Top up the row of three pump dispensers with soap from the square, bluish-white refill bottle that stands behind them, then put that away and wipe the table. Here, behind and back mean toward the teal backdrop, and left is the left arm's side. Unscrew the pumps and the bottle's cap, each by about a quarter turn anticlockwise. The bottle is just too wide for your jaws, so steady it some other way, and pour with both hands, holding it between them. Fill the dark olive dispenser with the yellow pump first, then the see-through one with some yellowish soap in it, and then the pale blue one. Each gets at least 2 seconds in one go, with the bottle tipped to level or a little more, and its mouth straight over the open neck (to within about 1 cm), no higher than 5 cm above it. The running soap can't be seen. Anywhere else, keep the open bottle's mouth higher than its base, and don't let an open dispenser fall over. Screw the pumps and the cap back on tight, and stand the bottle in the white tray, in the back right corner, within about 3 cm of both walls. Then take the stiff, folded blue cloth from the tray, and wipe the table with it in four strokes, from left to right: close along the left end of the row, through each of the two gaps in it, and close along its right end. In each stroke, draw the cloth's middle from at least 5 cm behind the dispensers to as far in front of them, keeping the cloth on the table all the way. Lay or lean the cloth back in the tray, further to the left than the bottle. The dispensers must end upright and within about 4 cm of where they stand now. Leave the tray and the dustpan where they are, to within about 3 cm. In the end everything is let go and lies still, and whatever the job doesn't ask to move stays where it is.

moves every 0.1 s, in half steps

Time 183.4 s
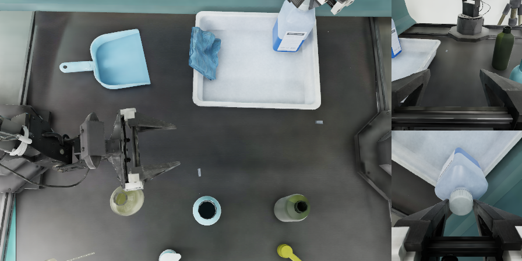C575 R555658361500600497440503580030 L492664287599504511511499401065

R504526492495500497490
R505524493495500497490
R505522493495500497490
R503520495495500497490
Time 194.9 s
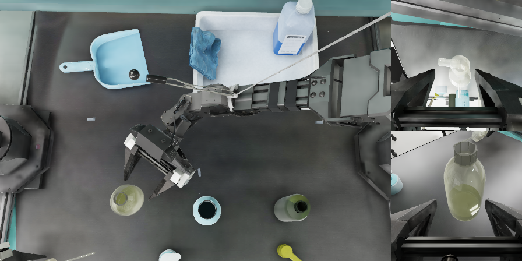C575 R466686267448539424418500557062 L422697226561576520469500595051

L514512517
L510508515
L507506515
L504506515
L504504515
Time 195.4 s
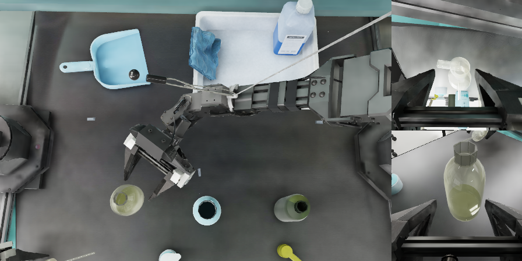C575 R466686267448539424418500557062 L423698227561576520469500595051

L504504515503498500463
L504504512502498499463
L502500506502500499477
L501500504502500499485
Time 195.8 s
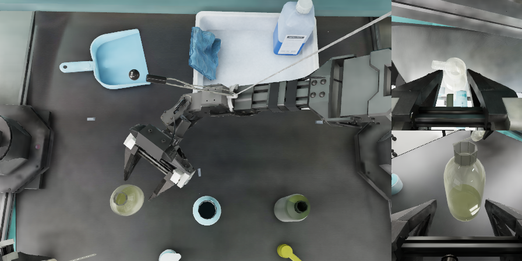C575 R466686267448539424418500557062 L423698228562576521468500595030

L501502504500500500485
L501500502500500500485
hold
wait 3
R497498505500498500500 L504472502500496497490
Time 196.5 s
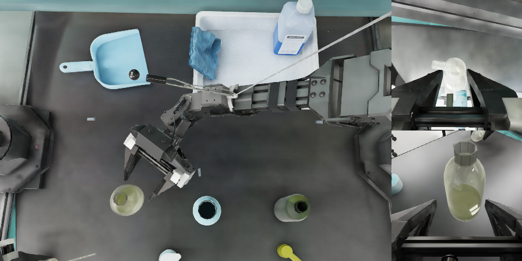C575 R466686267448539424418500557062 L424698229562576522468499595030

R495498512500494500500 L507442505498492494490
R492496512 L518430509492482484490
R492502509 L525430508485474476490
R495512504 L529438507483470470490
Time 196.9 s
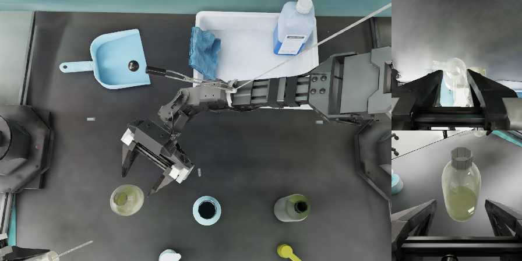C575 R466683268449539423416499555062 L427689233566570528456505590030

R497516500 L529442504482470468490
R497516500 L529446504482472468490
R497516500 L529448504479472468490
R499512498 L529448504479472468490
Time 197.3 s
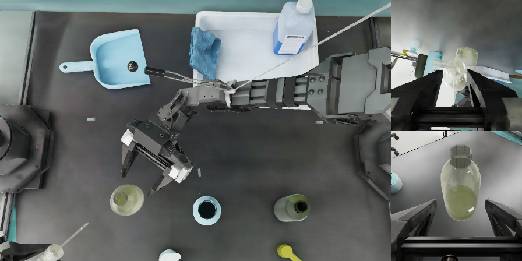C575 R465685268449539423416499555062 L431681237572559536443522579030

R500508500 L529448504479472468490
R499504498 L527448504478472466490
L525448503478474466490
L525450503476474468490
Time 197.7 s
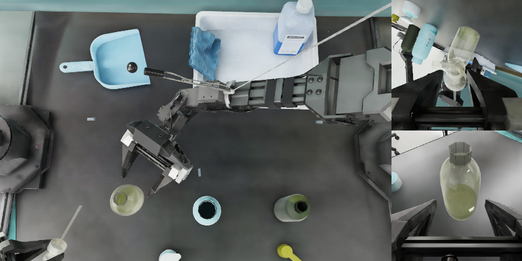C575 R465685268450539423416500555062 L436674240576549543436542565030

L525450503476474468490
L525450505476474468490
L524450504477476465490
L524452504477476465490
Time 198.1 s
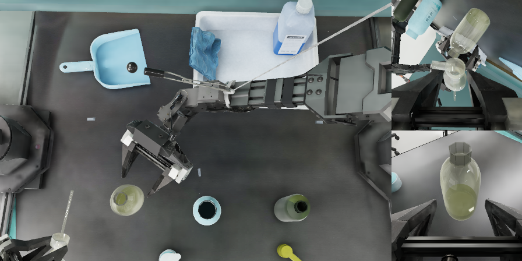C575 R465685268450539423416500555062 L439667243577539551437561548030

L522454505477474465490
L522456505475474466490
L522456505477476465490
L521458506477476465490
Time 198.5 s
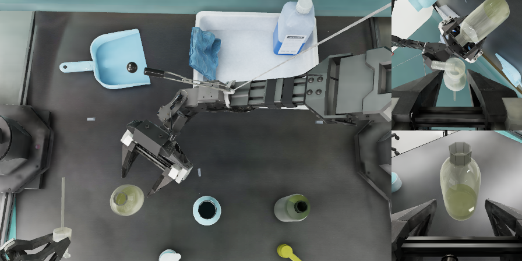C575 R465685268450539423416500555062 L443661246575531558445578529030

L519460505477476465490
L521462506478476466490
L521464506478476466490
L519464508477474465490
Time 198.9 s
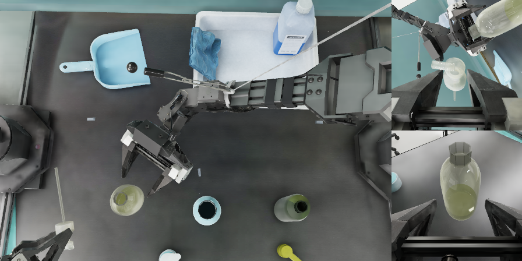C575 R465685268450539423416500555062 L445656249570525567458590511030

L521466506478474464490
L519466508478476464490
L520468509478476464490
L519470508478476464490
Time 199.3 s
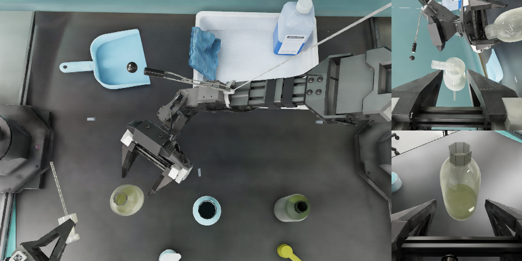C575 R465685268450539423416500555062 L448651252563520575477597494030

L519470508479476465490
L519472508479476465490
L520472509478476464490
L519474510478476464490
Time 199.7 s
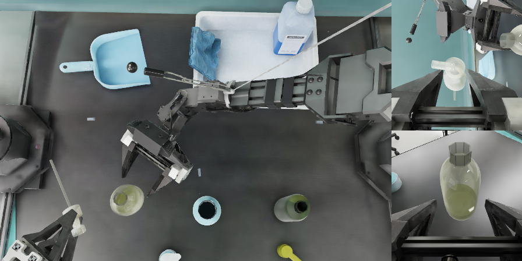C575 R465685268450539423416500555062 L451648256555518582498598480030

L519474510480474462490
L518476509480474462490
L516478510478474464490
L518478509478476464490
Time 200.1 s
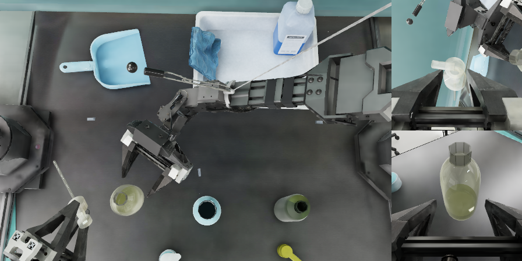C575 R465685268450539423416500555062 L453645259545517588522593470030

L516480510481476464490
L518482509481476464490
L518482509480474462490
L516484507480474462490
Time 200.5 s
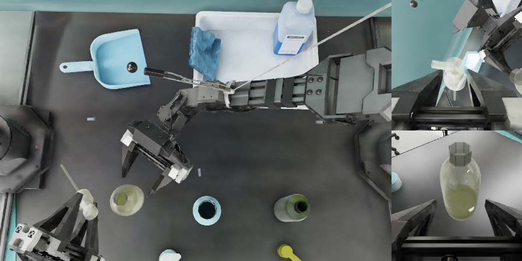C575 R465685268450539423416500555062 L455644262534519592546582466030

L516484507481474464490
L516484507481476464490
L515486506481476464490
L514486504480476462490
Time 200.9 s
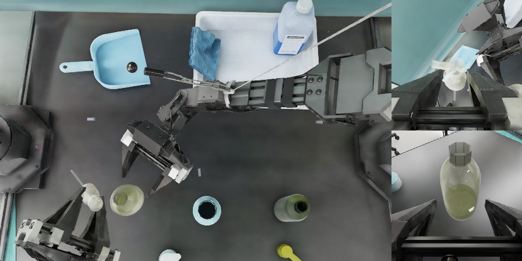C575 R465685268450539423416500555062 L457643264524523594567567467030

L514486504481474461490
L514486504482474463490
L515488503482476463490
L514488501482476463490
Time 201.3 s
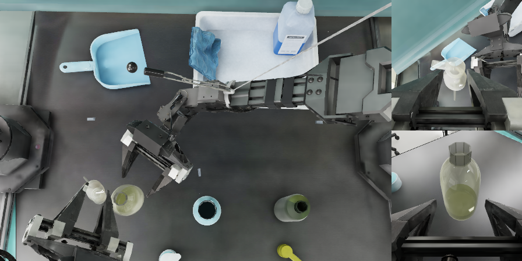C575 R465685268450539423416500555062 L459642266515529595584547473030

L513488500482476463490
L512488498482476463490
L512486496482476463490
L511488494482476463490
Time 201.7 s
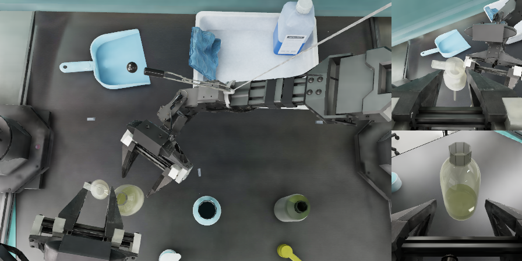C575 R465685268450539423416500555062 L461642266507535593595525483030

L511488491482476463490
L511488491482476463490
L510488490482476463490
L506488492488484476490
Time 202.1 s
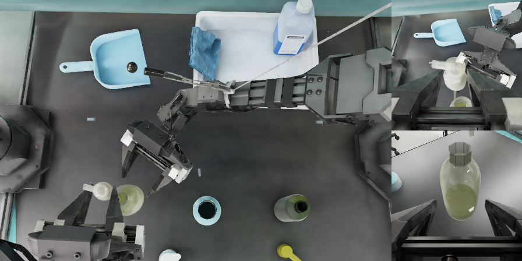C575 R465685268450539423416500555062 L462641265502543590600503496030

L505490493494494489490
L503490495
L503490495
L503490495
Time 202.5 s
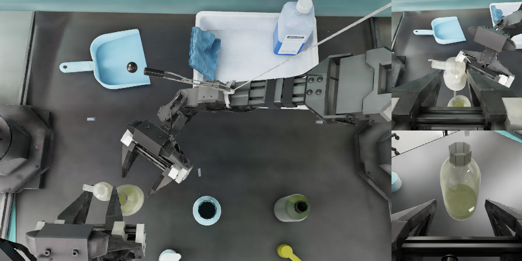C575 R465685268450539423416500555062 L462641265502544590600501498030

L503490495
L503492495
L503494497
hold
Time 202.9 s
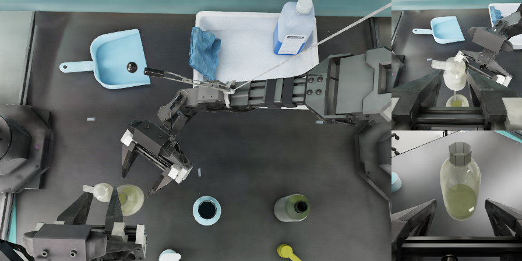C575 R465685268450539423416500555062 L463640265502545589600500498030

hold
hold
R490510485 L500510497
R476518468 L500518497
R473524457 L500526497500502500490
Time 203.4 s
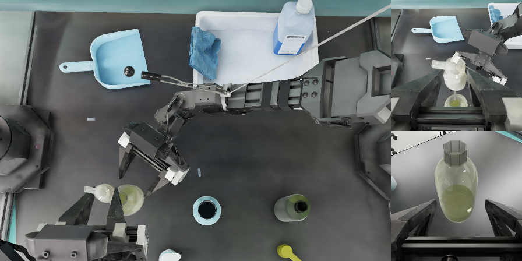C575 R463687267449539424417500556062 L463641264502545589600499498030

R474522449 L499530498
R481514461 L497536500
R487508475 L496540501
R492502491 L494554499503496503490
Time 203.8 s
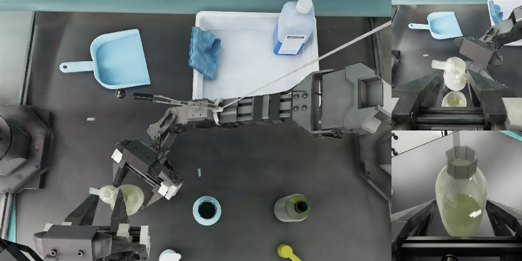C575 R460690260450539423416500555062 L464647264503545589600498498030

R496500495 L493562501501490502490
R497498497 L493566504503486503490
L493560504501486504490
R499498496 L492552506501486504490
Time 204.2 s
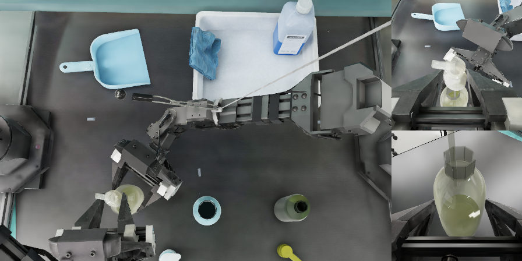C575 R459690260449539423416500555062 L463657263496545589600498505030

R500498497 L494534508501492504490
L494528505501494502490
L494528505501494502490
L492528506500492503490
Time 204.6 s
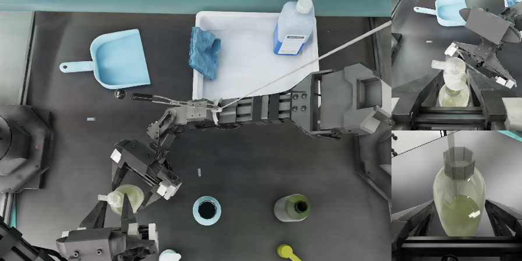C575 R459690260449539423417500555062 L463661263493545589600498509030

L494524508501492504490
L494522508503494503490
L495520507501494502490
L494522505500494503490
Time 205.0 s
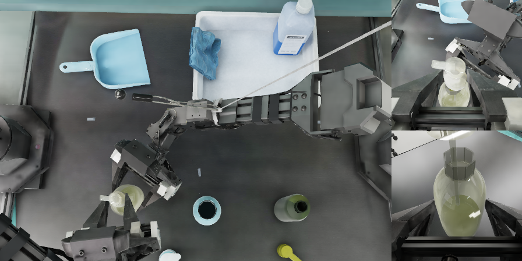C575 R459690260449539423416500555062 L463664264490544589599498512030

L495518507500494503490
L495512507
L494508505
L494504505
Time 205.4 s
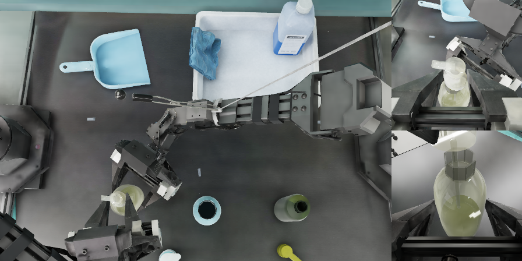C575 R459690260449539423416500555062 L463666264489545589599498514030

L497504505
R500500500500500500474 L497504505
R500500500500500500474 L497502505
R500500497501500502484 L495502504
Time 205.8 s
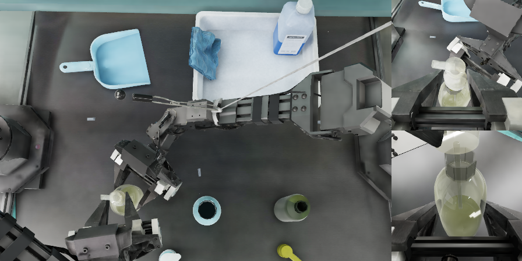C575 R459690260449539423416500555050 L462666264488544589599499514030

R500500500500500500487
R500498500500500500487
R500498500500500500487
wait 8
L497504500
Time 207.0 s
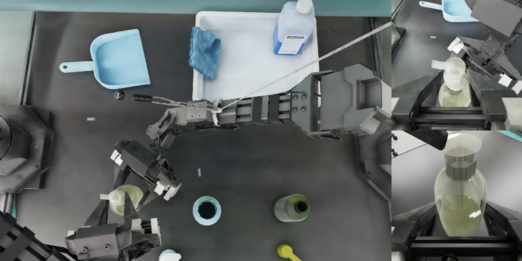C575 R459690260449539423417500555050 L462666264487544589599499514030

L496510501499502498490
L496512501497502497490
L497508500
hold
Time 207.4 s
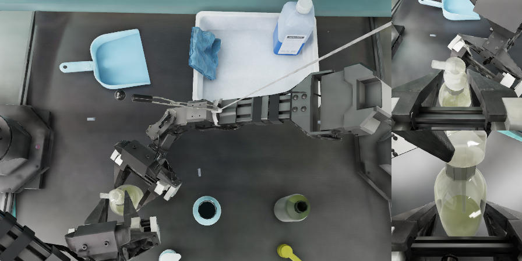C575 R459690260449539423417500555050 L461669265488545589599499514030

L500496497
L499496496
L499496496
L499496496
L500496497
L502496499
L502496499
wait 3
L502504499
L502512499
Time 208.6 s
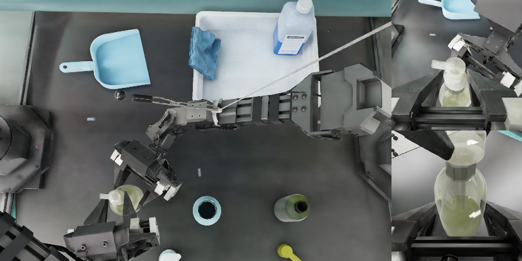C575 R459690260449539423416500555050 L461668265489545588599498514030

L500512497
L500516497
L500520500
L500520500
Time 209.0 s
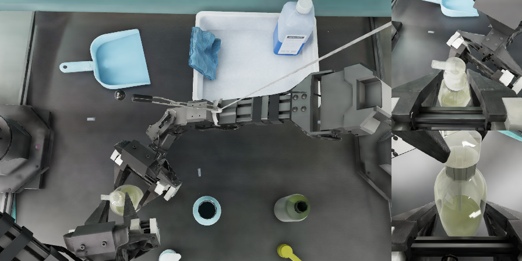C575 R459690260450539423416500555050 L462669264490547588599496514030

L497522500
L497526503
L497528503504500505490
L497528503
